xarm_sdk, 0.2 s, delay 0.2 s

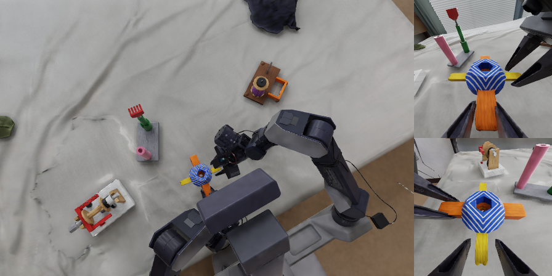R 297 -50 81, 3 57 -82, 99 -11 -4, 39. L 242 15 88, 73 0 -68, -12 -98 -13, 26. Camera 222 29 1070, 19 -11 -98, -50 -87 0
right.set_servo_cartesian([297.0, -50.0, 81.4, -176.9, -34.3, 81.9])
right.set_gripper_position(352)
left.set_servo_cartesian([242.1, 14.7, 88.4, -169.5, -46.0, -14.6])
left.set_gripper_position(233)

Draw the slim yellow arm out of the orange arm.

right.set_servo_cartesian([296.5, -48.6, 79.0, -176.6, -34.5, 81.7])
right.set_gripper_position(0)
left.set_servo_cartesian([242.2, 15.0, 88.5, -169.3, -46.0, -14.6])
left.set_gripper_position(0)
